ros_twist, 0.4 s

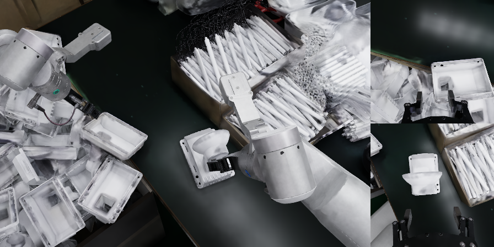R 388 79 199, 27 29 -92, 76 -65 1, 71. L 351 426 137, 23 -2 -97, -7 -100 0, 44. Camera 124 37 882, 37 21 -90, 50 -87 0

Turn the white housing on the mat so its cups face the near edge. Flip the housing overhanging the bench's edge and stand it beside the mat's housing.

right_twist: {linear: {x: -0.006, y: 0.031, z: -0.013}, angular: {x: -0.09, y: 0.05, z: 0.04}}
right_gripper: {position: 0.071}
left_twist: {linear: {x: -0.008, y: 0.001, z: -0.019}, angular: {x: 0.06, y: -0.05, z: 0.12}}
left_gripper: {position: 0.039}
